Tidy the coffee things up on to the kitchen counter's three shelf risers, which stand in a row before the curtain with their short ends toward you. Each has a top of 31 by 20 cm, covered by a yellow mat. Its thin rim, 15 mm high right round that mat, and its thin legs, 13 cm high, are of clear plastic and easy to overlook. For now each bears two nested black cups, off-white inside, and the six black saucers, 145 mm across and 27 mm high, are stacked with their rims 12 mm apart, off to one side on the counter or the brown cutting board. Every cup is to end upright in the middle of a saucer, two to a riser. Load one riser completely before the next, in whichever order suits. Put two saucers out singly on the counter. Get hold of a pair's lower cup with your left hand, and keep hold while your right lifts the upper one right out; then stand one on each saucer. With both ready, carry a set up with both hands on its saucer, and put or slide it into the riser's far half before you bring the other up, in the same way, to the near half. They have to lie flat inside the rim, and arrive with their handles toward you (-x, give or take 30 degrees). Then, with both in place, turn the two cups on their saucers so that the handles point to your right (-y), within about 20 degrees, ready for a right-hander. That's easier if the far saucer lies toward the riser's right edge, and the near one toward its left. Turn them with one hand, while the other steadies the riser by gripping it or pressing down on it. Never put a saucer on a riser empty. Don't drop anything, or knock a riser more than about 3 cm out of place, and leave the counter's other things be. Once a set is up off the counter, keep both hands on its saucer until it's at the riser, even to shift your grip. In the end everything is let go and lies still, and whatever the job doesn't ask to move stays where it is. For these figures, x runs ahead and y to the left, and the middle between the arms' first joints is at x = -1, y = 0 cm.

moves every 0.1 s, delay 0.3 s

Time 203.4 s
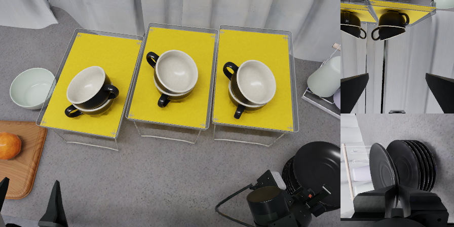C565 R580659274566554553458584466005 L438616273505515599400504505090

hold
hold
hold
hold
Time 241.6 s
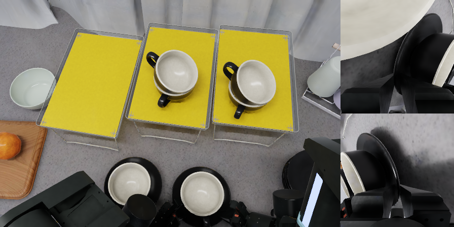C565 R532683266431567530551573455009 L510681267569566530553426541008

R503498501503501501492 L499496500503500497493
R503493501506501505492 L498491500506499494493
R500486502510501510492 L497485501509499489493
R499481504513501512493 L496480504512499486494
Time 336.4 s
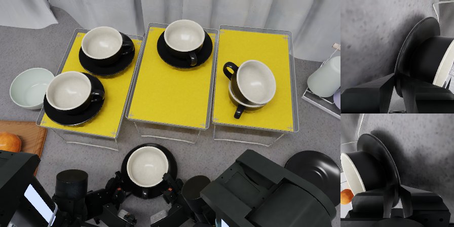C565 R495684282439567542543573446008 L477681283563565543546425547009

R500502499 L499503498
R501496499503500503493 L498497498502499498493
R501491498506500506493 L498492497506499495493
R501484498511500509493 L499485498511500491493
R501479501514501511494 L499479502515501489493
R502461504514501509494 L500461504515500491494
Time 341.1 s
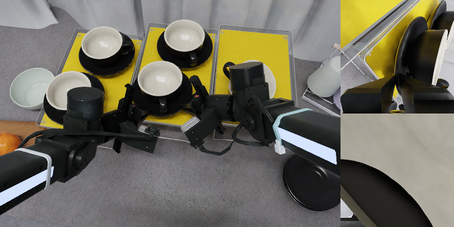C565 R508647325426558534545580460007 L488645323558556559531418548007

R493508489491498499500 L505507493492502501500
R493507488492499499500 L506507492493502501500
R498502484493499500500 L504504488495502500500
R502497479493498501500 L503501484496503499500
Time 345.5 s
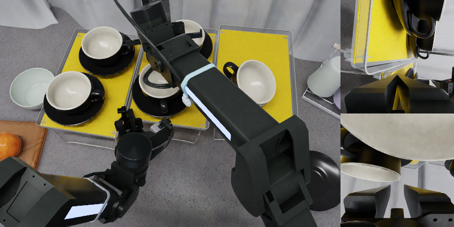C565 R498634370502558581400509496023 L475648325485531594497405531000

R500513505 L503511495496503501500
R500517506 L503511495496503501500
R500514507 L503511496496502502500
R501505506502500500477 L503511496496502502500
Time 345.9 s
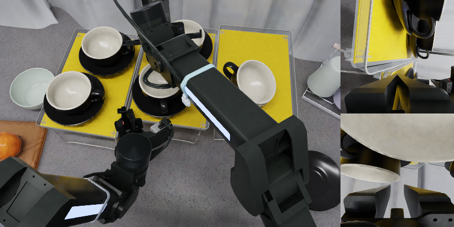C565 R498635370502559581400509496023 L475648325486530594497405530000

R500499503502500500477 L503511496496502502500
R499499501501500500489 L503511496495503501500
R499500499500500500495 L503511496495503501500
R500499500500500500495 L503511495495503501500
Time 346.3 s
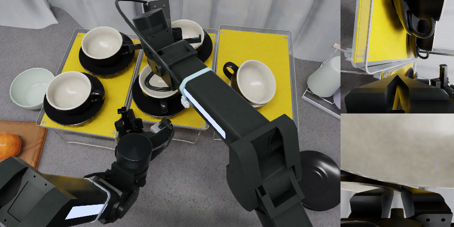C565 R498640372502559581400509496009 L475648325485530594497405530000

R500499500500500500495 L503511495496503501500
R500497500496496501495 L503511496496503501500
R501495501493492502495 L503511496496503501500
R501495496495482501495 L503511496496503501500
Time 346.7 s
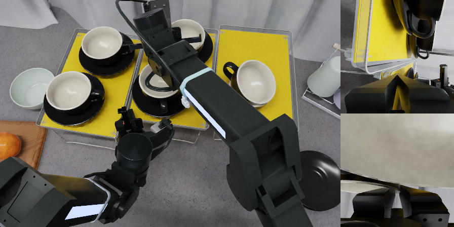C565 R498640372502558581400509496007 L475648325485530594498405530000

R502494492499474499495 L503511496496503501500
R501494490501467499495 L503511496496503501500
R500494489502463499494 L503511496496503501500
R501494488503461500494 L503511496496503501500
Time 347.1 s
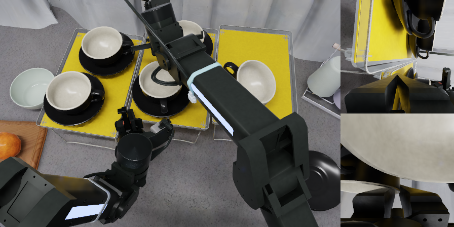C565 R498641370489564576402506481007 L475648325485530594497405530000

R501494486503460500495 L503511496496503501500
R502494485503460500495 L503511496496503501500
R503494484502460499495 L503511496496503501500
R506495486505461501495 L503511496496503501500
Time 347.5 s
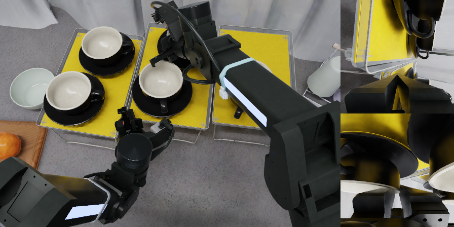C565 R501640367458565564419505442007 L475648325485530594497405530000

R507496485506462503495 L503511496496503501500
R507497487507469504495 L503511496496503501500
R508498489506477504495 L503511496495503501500
R505498493504487503495 L503511496495503501500
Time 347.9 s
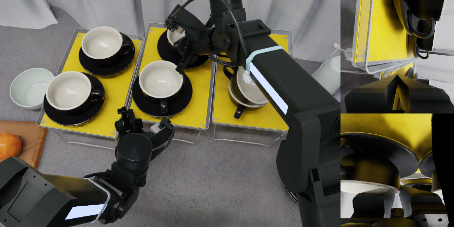C565 R504640363433564539454505412007 L475648325485530594497405530000

R502498496502494502495 L503511496495503501500
R501497498 L503511496496503501500
R501497499 L503511496496503501500
R501497499 L503511496496503501500
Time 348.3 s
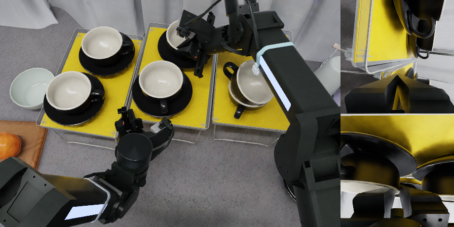C565 R506640360423559524476509403007 L475648325485531594498405530000

R501497500 L503511496496503501500
R501497500 L503511496496503501500
R501497500 L503511496496503501500
R501498500 L503511496496503501500
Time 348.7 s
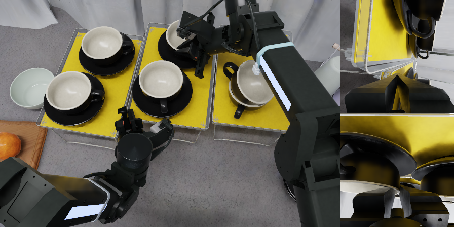C565 R506640360423559524477509403007 L475648325485531594498405530000

L503511496496503501500
L503511496496503501500
L503511496496503501500
L503511496496503501500
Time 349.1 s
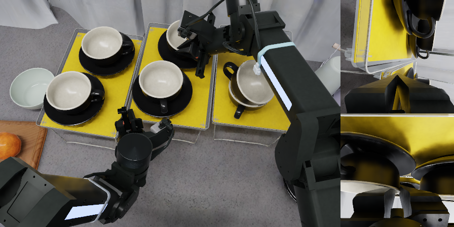C565 R507640359422558523477508403007 L475648325485530594498405530000

R500499500500500500518 L503511496496503501500
R500499501500500500518 L503511496496503501500
R500500500500500500513 L503511496496503501500
R499503499 L503511496496503501500
R498504498 L503511496496503501500
L503511496496503501500
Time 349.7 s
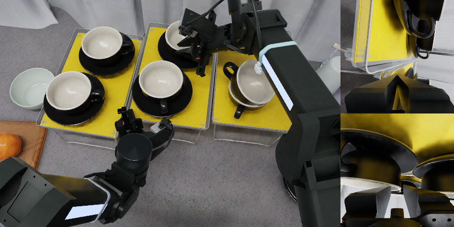C565 R507639360422558524477509403022 L475648325485530594497405530000

R499502500 L503511496496503501500
L503511496496503501500
L503511496496503501500
R503494497 L503511496496503501500
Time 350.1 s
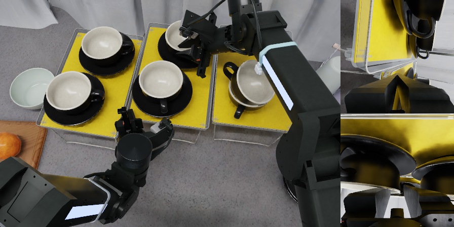C565 R507640360422558524477508403022 L475648325485530594497405530000

R507483496 L503511496496503501500
R508475495499506500500 L503511496496503501500
R508471494499512501500 L503511496496503501500
R505470494499524502500 L503511496495503501500
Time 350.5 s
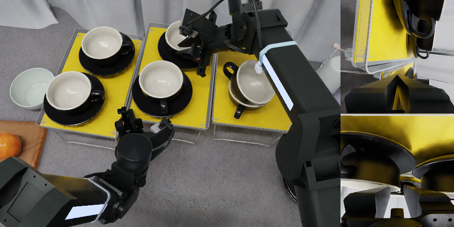C565 R507639359422559523477508403022 L475648325485530594497405530000

R503471492498532503500 L503511496495503501500
R498474488497539503500 L503511496495503501500
R497475486497542504500 L503511496496503501500
R498481484496545505500 L503511496496503501500
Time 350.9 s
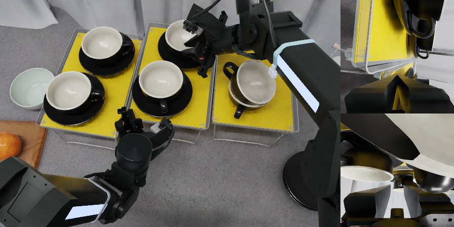C565 R510632354428561534459502409022 L475648325485530594497405530000

R499484484495545505500 L503511496496503501500
R501488482495546505500 L503511496496503501500
R502490480495546505500 L503511496496503501500
R504496480495546505500 L503511496496503501500
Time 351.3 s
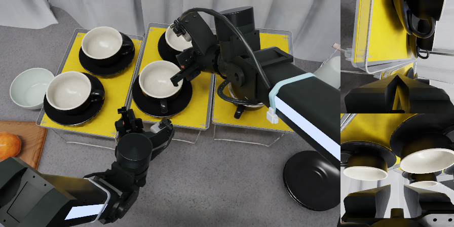C565 R507626343455564562417496445022 L475648325485531594498405530000

R506501479494547505500 L503511496496503501500
R508509484495543504500 L503511496496503501500
R508515488495539503500 L503511496496503501500
R509521497497526501500 L503511496496503501500
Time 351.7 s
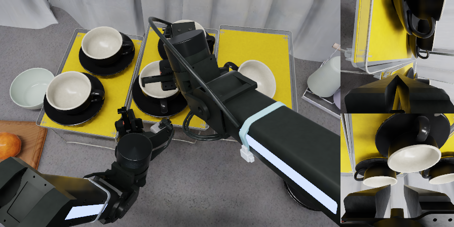C565 R505625335485568572401490488022 L475648325485530594498405530000

R511521503499515500500 L503511496496503501500
R508510505502507500500 L503511496496503501500
R505499505503504500500 L503511496496503501500
R504493505503503500500 L503511496496503501500
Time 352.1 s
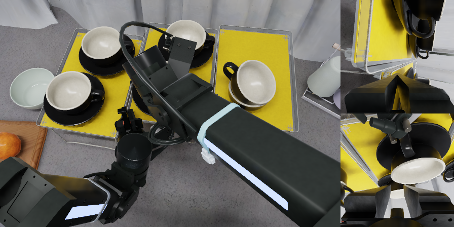C565 R505632331510573568404489527022 L475648325485530594497405530000

R503493505503502499500 L503511496496503501500
R504494504503502499500 L503511496496503501500
R504495504502502499500 L503511496496503501500
R503496503 L503511496496503501500
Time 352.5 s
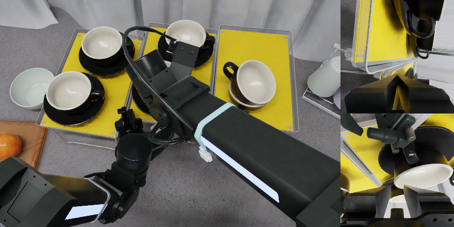C565 R506635331512573567405488530022 L475648325485530594497405530000

R501497501 L503511496496503501500
L503511496496503501500
L503511496495503501500
L503511496496503501500
